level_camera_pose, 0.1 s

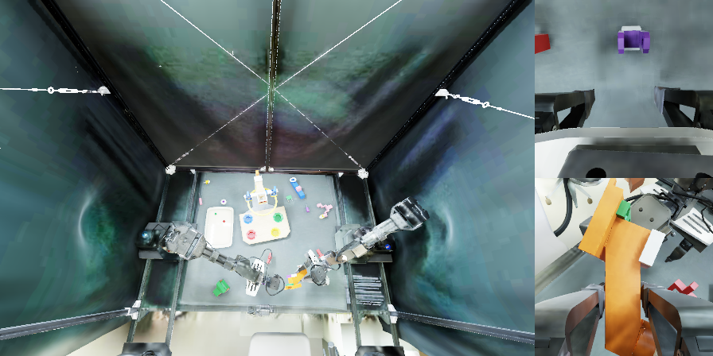R 165 1081 49, -77 54 -33, -52 -22 83, 27. L -38 1209 49, -1 100 0, -27 0 -96, 60. Camera 1240, 2 90 44, 100 -2 0
R541770262423554467448478583027 L491802262499600500473500404060

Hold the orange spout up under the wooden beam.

R542769266425555464440465572000 L491802262499600500473500404062
